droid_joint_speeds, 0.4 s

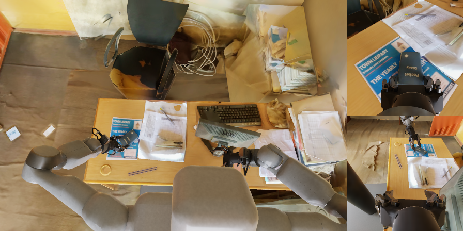R joints 20 0 -81 125 38 -12 -40, 288 -144 240, 8 66 -75, 100 -8 4, 88. L joints -16 -29 110 -80 -71 -7 10, 430 337 15, 40 -41 -82, -71 -70 0, 70. Camera 13 33 1465, 38 1 -93, 4 -100 0

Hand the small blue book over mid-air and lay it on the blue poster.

[0.00, 0.00, 0.00, 0.00, 0.00, 0.00, 0.00, 0.00, 0.05, -0.03, -0.01, 0.07, -0.02, -0.04, 0.02, 0.67]
